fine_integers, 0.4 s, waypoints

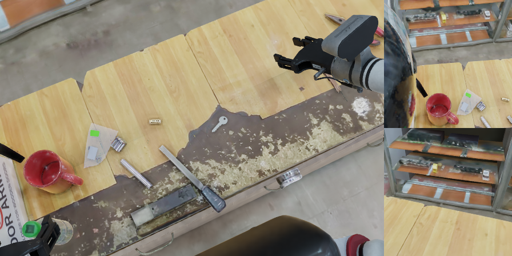R 416 -329 155, 74 23 -63, 29 -96 0, 54. L 239 233 413, 56 -8 -82, -13 -99 1, 63. Camera 135 44 911, 27 -13 -95, -43 -90 0
41637,-32851,15472,-27005,-4028,-12792,5380,23921,23272,41293,29509,-1878,9178,6280

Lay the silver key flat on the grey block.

40147,-27820,12598,-27412,-9877,-9101,3603,23921,23272,41293,29509,-1878,9178,6280
